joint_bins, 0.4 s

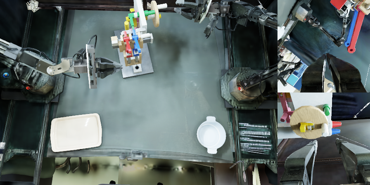R joints -65 -5 42 -75 -72 -41, 241 -130 276, -4 100 0, -1 0 100, 35. L joints -18 -29 51 -69 -31 -68, -22 77 289, 17 -97 -18, 65 -3 76, 0. Camera -303 -5 972, 27 2 -96, 4 -100 -1

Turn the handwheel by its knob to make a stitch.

128 128 128 128 128 128 141 115 137 148 129 76 120 0
